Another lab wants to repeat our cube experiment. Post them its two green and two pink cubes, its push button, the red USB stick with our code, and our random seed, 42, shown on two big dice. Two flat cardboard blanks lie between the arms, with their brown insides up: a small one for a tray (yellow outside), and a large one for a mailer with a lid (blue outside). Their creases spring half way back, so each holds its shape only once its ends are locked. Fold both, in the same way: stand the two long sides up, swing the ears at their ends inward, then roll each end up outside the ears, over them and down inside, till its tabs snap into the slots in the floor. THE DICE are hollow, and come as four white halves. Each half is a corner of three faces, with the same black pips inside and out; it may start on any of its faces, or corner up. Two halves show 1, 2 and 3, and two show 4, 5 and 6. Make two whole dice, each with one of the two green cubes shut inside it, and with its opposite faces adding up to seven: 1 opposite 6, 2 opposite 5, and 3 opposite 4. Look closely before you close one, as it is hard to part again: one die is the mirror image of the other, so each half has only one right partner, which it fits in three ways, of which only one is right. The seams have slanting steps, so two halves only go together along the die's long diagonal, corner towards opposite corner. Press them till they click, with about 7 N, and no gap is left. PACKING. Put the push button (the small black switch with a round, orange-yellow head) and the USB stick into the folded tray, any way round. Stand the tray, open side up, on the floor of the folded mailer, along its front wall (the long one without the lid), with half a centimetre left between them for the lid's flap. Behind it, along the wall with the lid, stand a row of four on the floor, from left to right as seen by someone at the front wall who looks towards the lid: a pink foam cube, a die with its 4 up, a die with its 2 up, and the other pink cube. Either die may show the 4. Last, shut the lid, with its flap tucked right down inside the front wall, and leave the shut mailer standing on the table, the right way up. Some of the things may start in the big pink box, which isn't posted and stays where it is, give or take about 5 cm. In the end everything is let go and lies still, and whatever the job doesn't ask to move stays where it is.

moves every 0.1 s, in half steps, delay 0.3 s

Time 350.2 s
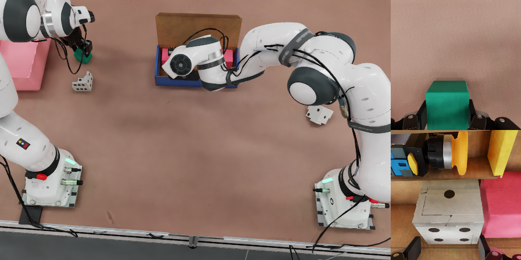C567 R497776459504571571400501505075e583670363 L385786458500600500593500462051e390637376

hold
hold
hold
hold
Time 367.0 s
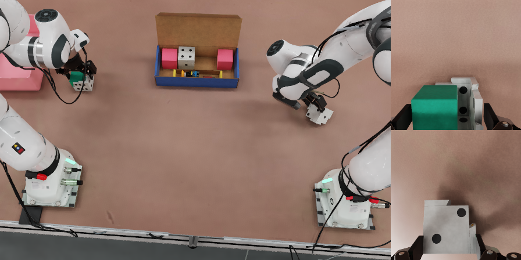C567 R626784393561575477456558569068e621635351 L388786427500600500600500499089e382628359

L498500498500500500460
L500500500
L500500500
hold
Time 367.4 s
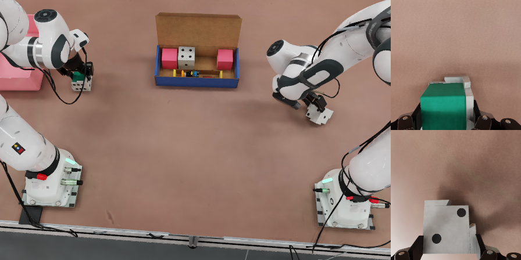C567 R626784393561575477456558569068e621635351 L389785427500600500600500499059e381627358

L500500504500500500514
L500500504
L514472500500506500460
L526444496500514500460
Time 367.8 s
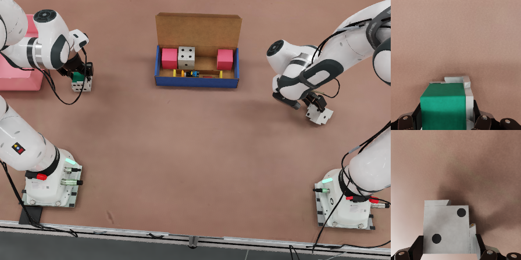C567 R626784393561575477456558569068e621635351 L389785426501600500600499499059e381627357

L578446477500540500460
L624456463502560500460
L660476449502578500460
L675494439500588502460
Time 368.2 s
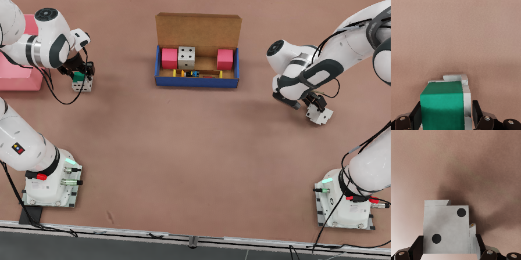C567 R626784393561575477456558569068e621635351 L391783426500600500600500493061e379626355

L675504439500592504460
L672506443500592504490
L670508451500590504490
L672510459500590506490
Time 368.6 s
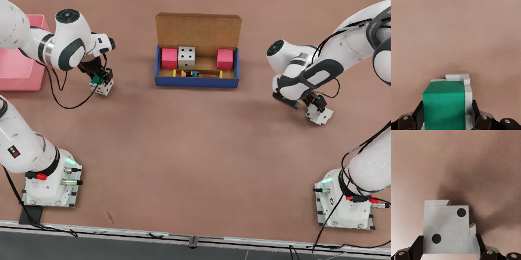C567 R626784393561575477456558569068e621635351 L414778418502600500590498457059e378625349

L674516463500590508490
L678522463500592508490
L682528462500592508490
L684532460498590508490
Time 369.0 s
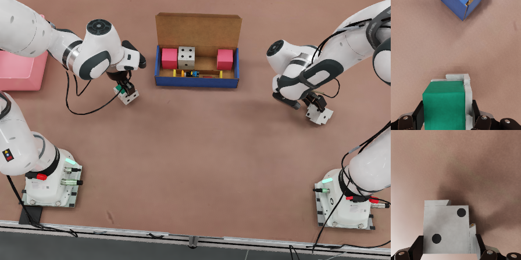C567 R626784393561575477456558569068e621635351 L437776409503600501565498424059e383625347

L686532458498590508490
L690534458498590508490
L688534458498588508490
L684536456498586508490
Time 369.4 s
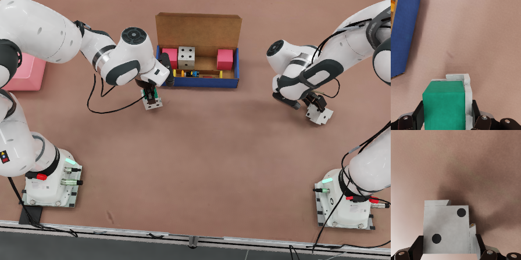C567 R626784393561575477456558569068e621635351 L466775400503600501517501401059e396628348

L664536463498578508490e606564539
L648538469500570508490e596564539
L608550483500552506490
L578562497500536506490
